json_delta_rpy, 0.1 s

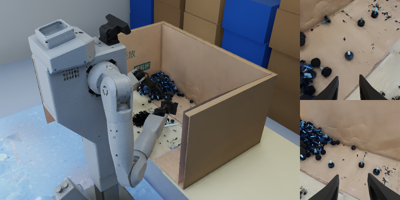R 508 -23 167, 88 42 -22, 44 -90 3, 39. L 570 179 110, 55 -51 -66, -68 -73 0, 29. Camera -571 -1246 1305, 49 67 -56, 81 -59 0

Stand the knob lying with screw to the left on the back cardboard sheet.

{"right": {"position": {"x": -5.9, "y": 2.3, "z": -12.1}, "rotation": {"roll": -1.0, "pitch": 1.8, "yaw": 0.8}, "grip": 0.45}, "left": {"grip": 0.33}}
